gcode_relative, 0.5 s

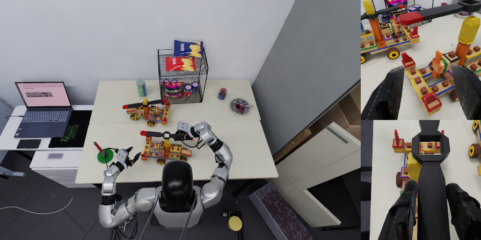R 321 4 238, 8 75 -66, 99 -11 0, 28. L 246 225 213, 81 -54 -24, -56 -83 0, 49. Camera -157 8 1169, 53 -2 -85, -1 -100 2

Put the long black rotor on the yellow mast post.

T1 G91 G1 X-15.5 Y1.2 Z-5.0 A0.0 B0.1 C-1.1 S0.0
T2 G91 G1 X0.0 Y0.0 Z0.0 A0.0 B0.0 C0.0 S49.6
